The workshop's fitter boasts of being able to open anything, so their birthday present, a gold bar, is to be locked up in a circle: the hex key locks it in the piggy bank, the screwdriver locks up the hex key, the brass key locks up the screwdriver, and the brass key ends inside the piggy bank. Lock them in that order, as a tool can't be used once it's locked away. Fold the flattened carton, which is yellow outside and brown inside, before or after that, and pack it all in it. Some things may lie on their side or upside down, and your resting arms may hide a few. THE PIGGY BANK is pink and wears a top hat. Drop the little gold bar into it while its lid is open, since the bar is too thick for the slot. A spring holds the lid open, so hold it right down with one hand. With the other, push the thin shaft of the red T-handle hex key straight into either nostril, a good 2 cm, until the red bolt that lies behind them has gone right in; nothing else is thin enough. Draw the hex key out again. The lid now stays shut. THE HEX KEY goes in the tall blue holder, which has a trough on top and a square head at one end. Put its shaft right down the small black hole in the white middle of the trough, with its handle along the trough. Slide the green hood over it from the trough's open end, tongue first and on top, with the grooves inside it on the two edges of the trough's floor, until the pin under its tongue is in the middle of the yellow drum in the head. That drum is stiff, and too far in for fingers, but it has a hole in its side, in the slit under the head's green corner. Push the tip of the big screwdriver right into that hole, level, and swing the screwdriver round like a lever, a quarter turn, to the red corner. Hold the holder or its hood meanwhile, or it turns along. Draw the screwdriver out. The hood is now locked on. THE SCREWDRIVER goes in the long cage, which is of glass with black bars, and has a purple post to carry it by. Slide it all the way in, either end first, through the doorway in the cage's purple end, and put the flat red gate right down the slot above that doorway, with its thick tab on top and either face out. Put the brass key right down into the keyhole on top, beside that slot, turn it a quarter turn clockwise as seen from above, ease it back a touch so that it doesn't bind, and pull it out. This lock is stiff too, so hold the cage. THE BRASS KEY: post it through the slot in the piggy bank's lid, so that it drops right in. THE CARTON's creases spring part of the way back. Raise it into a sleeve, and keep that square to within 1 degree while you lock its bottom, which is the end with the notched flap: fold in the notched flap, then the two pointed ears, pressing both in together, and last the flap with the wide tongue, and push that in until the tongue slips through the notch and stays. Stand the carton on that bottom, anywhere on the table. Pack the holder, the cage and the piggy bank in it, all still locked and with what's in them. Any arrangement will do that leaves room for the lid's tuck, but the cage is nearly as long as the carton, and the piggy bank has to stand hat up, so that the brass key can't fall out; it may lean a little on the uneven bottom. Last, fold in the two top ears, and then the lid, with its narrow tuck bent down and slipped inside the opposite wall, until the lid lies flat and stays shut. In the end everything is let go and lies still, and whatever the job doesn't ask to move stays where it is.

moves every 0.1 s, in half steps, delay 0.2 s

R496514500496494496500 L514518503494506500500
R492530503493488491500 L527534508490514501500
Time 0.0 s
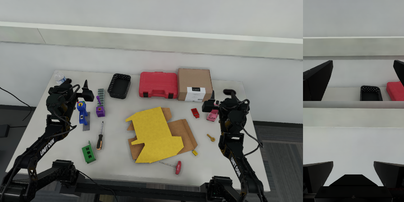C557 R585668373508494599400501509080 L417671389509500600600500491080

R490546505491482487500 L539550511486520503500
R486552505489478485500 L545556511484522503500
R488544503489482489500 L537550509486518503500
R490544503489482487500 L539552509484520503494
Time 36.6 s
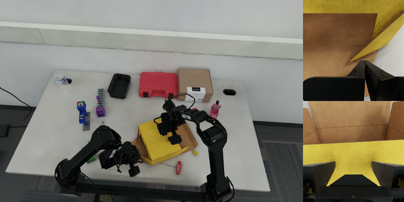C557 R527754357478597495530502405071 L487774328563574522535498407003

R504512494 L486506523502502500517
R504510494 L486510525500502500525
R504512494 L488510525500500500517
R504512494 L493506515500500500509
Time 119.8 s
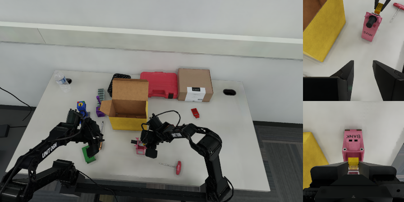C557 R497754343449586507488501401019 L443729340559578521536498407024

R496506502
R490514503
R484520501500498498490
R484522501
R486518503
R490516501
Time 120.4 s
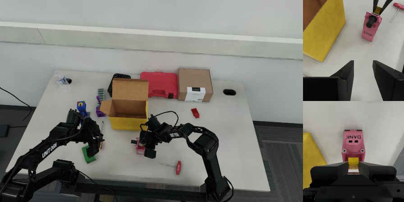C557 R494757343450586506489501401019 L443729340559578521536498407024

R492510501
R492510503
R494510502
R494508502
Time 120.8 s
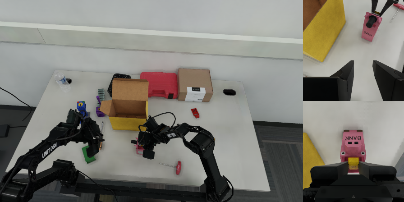C557 R493760343450586507489501401019 L443729340559578521536498407024

R494508500
R492506503
R494502500500500502514
R500500500500500500513
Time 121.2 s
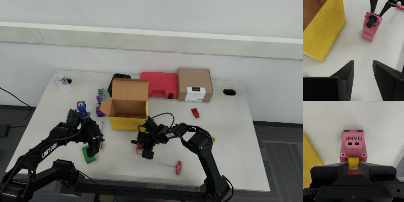C557 R492762344450586507489501401019 L443729340559578521536498407024

R502500500500500500511
hold
hold
hold
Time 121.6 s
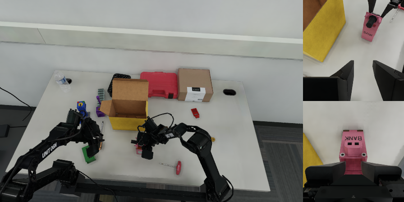C557 R492762344449586507489501401030 L443729340559578521536498407024

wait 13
R508486499 L521500512498506502500
R516472499 L542500525498512502500
R526460498498502500500 L559500531498516502500
R528454496 L563504533498516504500
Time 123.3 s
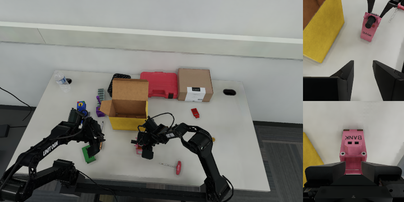C557 R493759344449586507488501401030 L447729342559578518532498405024

R528454496500504500500 L565504531498516504500
R530452498500504500500 L566510525500516502500
R532444497500506500500 L568516521500516502500
R536440499500506500500 L570518519498516504500
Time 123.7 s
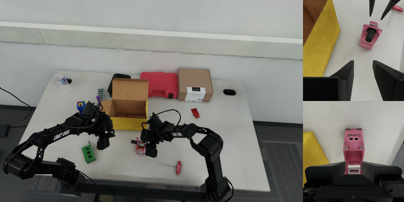C557 R499748343449586508486500401030 L461731348559580510519497402024

R522462500 L543512513498508502500
R524462500500504498500 L543514507500508502500
R530450498498506498500 L557522506500510502500
R536436499500508500500 L571524504500514504500
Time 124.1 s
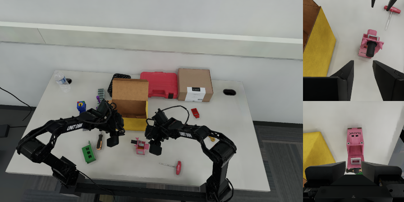C557 R504738343449586509482500402030 L471734350558581504512497401024

R524462500 L544516505500508502500
R522460500500504500500 L542520499500508502500
R530448500498506498500 L554528496500510502500
R536434501500508498500 L570532493500512502500
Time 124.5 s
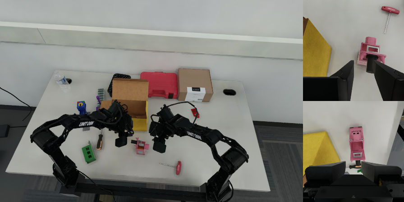C557 R508730344449585512479501402030 L480738350557582501506497400024

R522460500 L544518497500506502500
R522460500500506500500 L541520491500506502500
R528450500500506500500 L551530486500510502500
R534434503500508500500 L563540481500512502500
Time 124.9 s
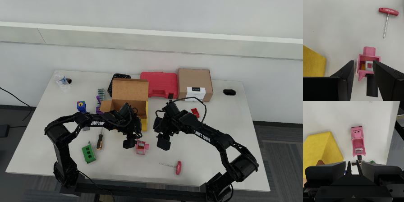C557 R514718344451586513474500403030 L491744348555583497499497400024

R522460500 L539524491500506500500
R516468501500504500500 L535524487500506500500
R518468499 L547532480500508502500
R522458500500504500500 L558540469500512502500
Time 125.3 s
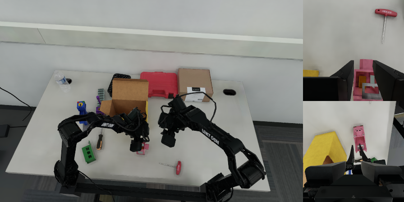C557 R518711344451586515471500404030 L499749346555584494494497400024

R514474501 L537526481500506502500
R506488500 L533526481502506502500
R504494500500502500500 L540536475500508502500
R506490500 L551544464500510502500
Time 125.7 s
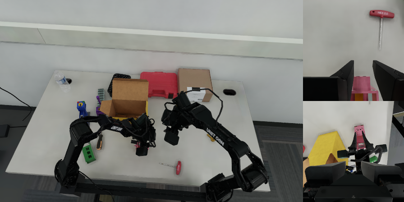C557 R521705344451586516469500405030 L507756342553585491488497401024

R504494500 L532526479
L530528476502506500500
L536536469500508500500
L543544461500510502500
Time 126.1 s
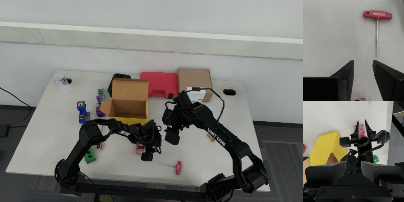C557 R522704344451586516469500405030 L514763336551585489483497401024

L528528474
L522524478502504500500
L520524478500504500500
L520526474500506500500
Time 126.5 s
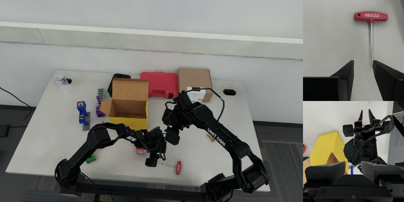C557 R522704344452586516469500405030 L520769330550586486478497402024

L517520481
L513516487
L511510491500502500500
L509508491
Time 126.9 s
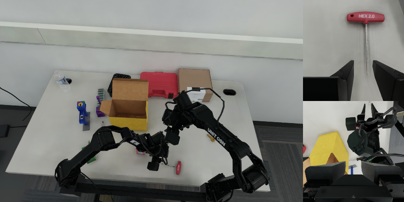C557 R522704344452586516469500405030 L523774326549586485475497403024

L508508493
L508508493
L506506494502502500500
L506506494
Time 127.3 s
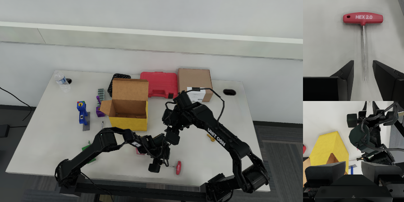C557 R522704344452586516469500405030 L525776324549586484474497403024

L506506494
L506504496
L502504498
hold
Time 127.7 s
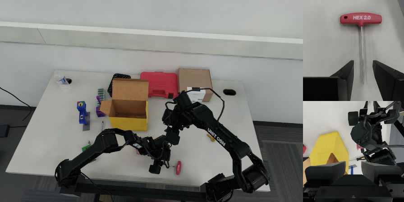C557 R522704344452586516469500405030 L525777323549586484473497404024

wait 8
L506508498
L509518493
L511524493500498502500
L511522493
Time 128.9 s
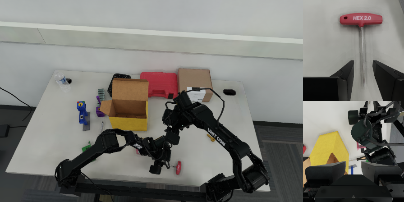C557 R522704344452586516469500405030 L527779322549586484474498404024

L512516495
L508514497
L506512498500498502500
L506510498
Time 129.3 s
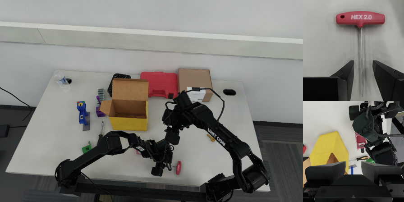C557 R522704344452586516469500405030 L529782321548586485474497403024

L506510496
L504512498
L506506500
L504504500
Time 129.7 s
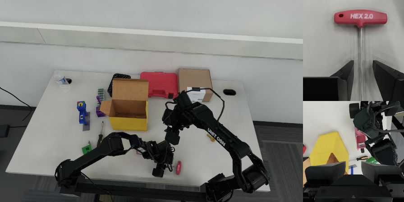C557 R522704344452586516469500405030 L530784320548587485475497403024

L502504500
L502504498500500500475
L500502498500500500475
L500500500500500500487
